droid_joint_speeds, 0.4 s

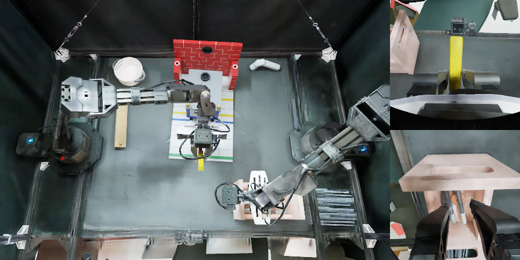R joints 35 2 20 0 67 37, -201 -188 109, 1 0 -100, 100 -2 1, 25. L joints 9 29 -18 -45 90 102, -79 -12 163, -72 3 -69, 1 100 4, 17. Camera -256 16 965, 33 -1 -95, -1 -100 1

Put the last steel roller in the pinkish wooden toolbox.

[-0.11, -0.16, -0.24, 0.02, 0.73, 0.26, 0.58, -0.49, -0.47, 0.64, 0.57, -0.47, -0.36, 1.00]
